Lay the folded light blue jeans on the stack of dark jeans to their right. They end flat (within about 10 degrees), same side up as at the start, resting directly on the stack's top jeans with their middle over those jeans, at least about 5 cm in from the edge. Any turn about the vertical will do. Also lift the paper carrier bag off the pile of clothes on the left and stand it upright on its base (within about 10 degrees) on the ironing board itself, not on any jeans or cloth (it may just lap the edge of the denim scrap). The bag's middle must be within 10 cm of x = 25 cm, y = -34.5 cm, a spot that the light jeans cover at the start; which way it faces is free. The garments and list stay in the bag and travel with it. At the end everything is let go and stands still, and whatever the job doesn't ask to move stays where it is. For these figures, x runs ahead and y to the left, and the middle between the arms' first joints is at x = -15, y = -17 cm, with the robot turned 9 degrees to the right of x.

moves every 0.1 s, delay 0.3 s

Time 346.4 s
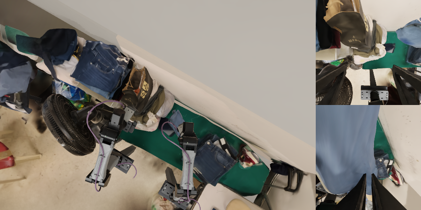C583 R545824239519598503587482545009 L457802271521590539585502448090

R522447514525509487492
R522449515524508487492
R522449516524508486492
R521451516524507487492
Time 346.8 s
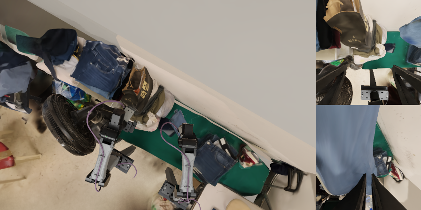C583 R545819238521598504589479540009 L457802271521590539585502448090

R518459515520505489492
R515472513515503491492
R512487512509502493492
R508498511504501495492
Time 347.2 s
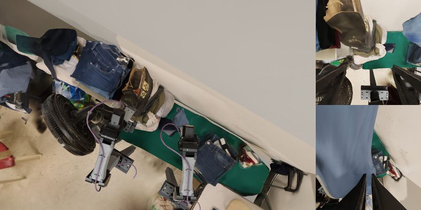C583 R547811239526596513590471533009 L457802271521590539585502448090

R505503509502501497492
R503504506
R501505504
R500506503
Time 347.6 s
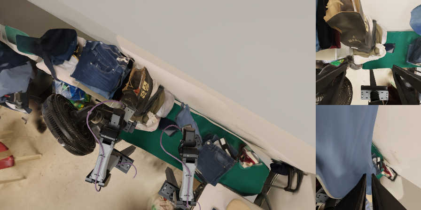C583 R550805241533592522588462528009 L457802271521590539585502448090

R499507501
R500506500
R500505500
R500503500
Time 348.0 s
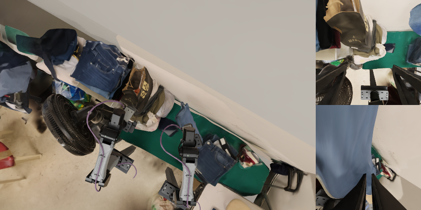C583 R550805242534591524588460527009 L457802271521590539585502448090

R499503500
R499503500
R503501489502503500492
R507500479506506499492
R509495468510508499492
R512481463514510497492
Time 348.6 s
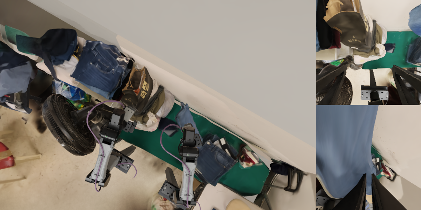C583 R550806242534591523588461527009 L457802271521590539585502448090

R516471461515512497492
R517472462513513498492
R517479460508514499492
R513487471505511499492
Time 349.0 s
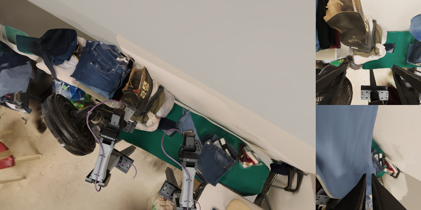C583 R552810232535591521589460521009 L457802271521590539585502448090

R511490467502511499492
R511491461501511499492
R513490453501513500492
R511489460501510499492
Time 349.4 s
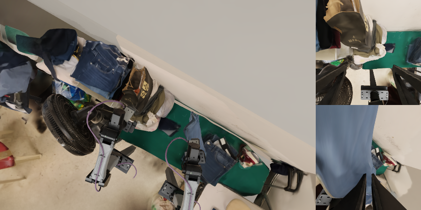C583 R556806222539589523591458507009 L457802271521590539585502448090

R513489460500511498492
R517492461500512498492
R520494459499513498492
R526495457498515498492
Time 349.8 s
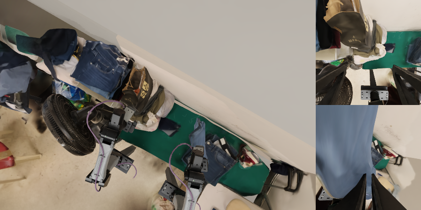C583 R560804211541589519591459496009 L457802271521590539585502448090

R529495459498515498492
R530497462498515499492
R532499466497514499492
R532499469496513500492
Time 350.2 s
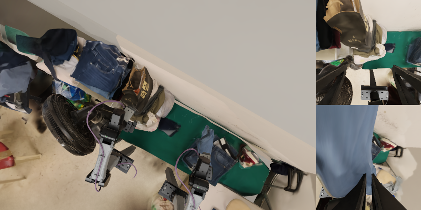C583 R567804201543589511589459483009 L457802271521590539585502448090

R533500472496512501492
R534502474496512502492
R536502477497512502492
R534499481499511501492
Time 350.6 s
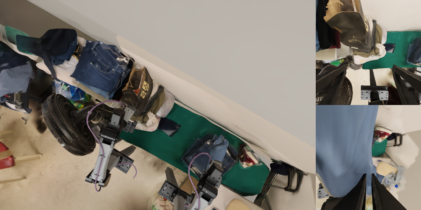C583 R577804191545589502585458468009 L457802271521590539585502448090

R534499483501510501492
R535501484501509501492
R532503485501507501492
R532507485501506502492
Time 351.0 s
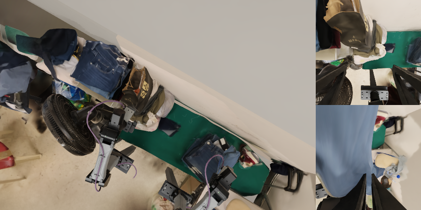C583 R590808181540591487579459454009 L457802271521590539585502448090

R531509485501505502492
R530508486501504501492
R528512488502505502492
R526515490503506502492
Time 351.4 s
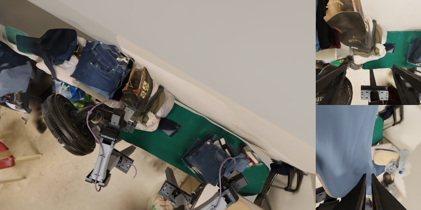C583 R601812174535592480574460445009 L457802271521590539585502448090

R509521501505508503492
R493525510506508504492
R475527519506506504492
R463529523506503507492
